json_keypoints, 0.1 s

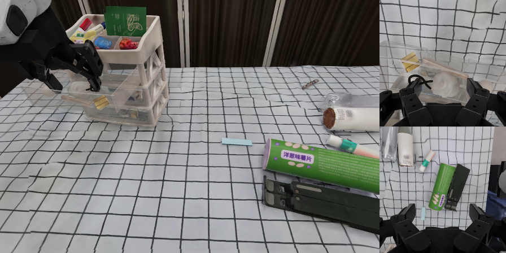R 332 -252 315, -1 0 -100, -100 1 1, 85. L 438 260 170, 29 0 -96, -3 100 -1, 70. Camera 78 27 378, 74 2 -67, 0 -100 -3
{"right": {"points": [333.0, -251.9, 435.1, 384.7, -252.2, 314.8, 279.8, -250.8, 315.5]}, "left": {"points": [402.5, 260.6, 284.7, 436.2, 305.3, 169.3, 438.8, 214.9, 170.5]}}

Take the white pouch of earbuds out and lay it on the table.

{"left": {"points": [411.9, 263.0, 276.0, 447.0, 308.9, 161.5, 449.7, 218.5, 161.8]}}
